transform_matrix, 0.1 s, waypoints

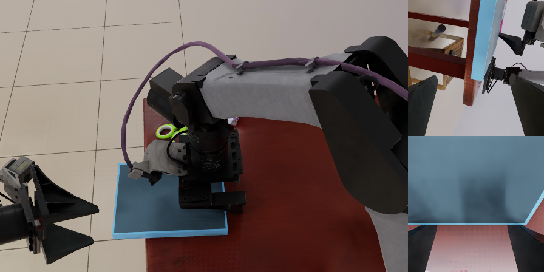R 291 -58 13, -1 -5 -100, 100 -6 0, 87. L 245 187 14, 35 -89 -29, 12 -27 96, 87. Camera -85 27 653, 61 -6 -79, -10 -100 0
right matrix: 0.058 0.998 -0.006 0.291 0.997 -0.058 -0.051 -0.058 -0.051 -0.003 -0.999 0.013; gripper: 0.087
left matrix: 0.928 0.123 0.352 0.245 0.372 -0.267 -0.889 0.187 -0.015 0.956 -0.294 0.014; gripper: 0.087

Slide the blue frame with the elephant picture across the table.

right matrix: 0.086 0.996 -0.018 0.290 0.996 -0.087 -0.020 -0.051 -0.021 -0.017 -1.000 0.015
left matrix: 0.924 0.131 0.359 0.245 0.381 -0.270 -0.884 0.188 -0.019 0.954 -0.299 0.014
